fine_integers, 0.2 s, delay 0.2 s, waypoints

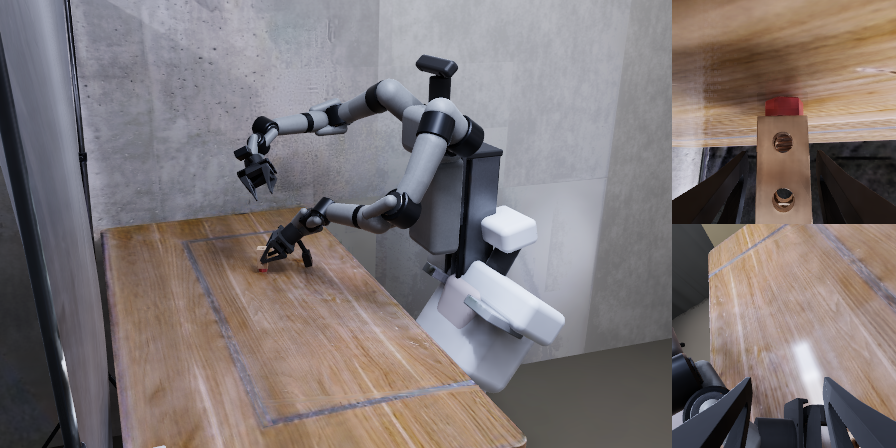R 476 -101 249, 2 87 -49, 86 -26 -43, 44. L 472 -124 45, 71 -24 -67, 33 94 1, 43. Camera 892 1711 831, -31 -89 -34, -94 33 0
47646,-10056,24893,-18654,-10599,-6443,4394,47205,-12438,4534,3915,22708,-1574,4331

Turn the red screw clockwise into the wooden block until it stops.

47602,-9997,24850,-18591,-10615,-6398,4450,46510,-12316,5106,3856,22723,-1590,5992
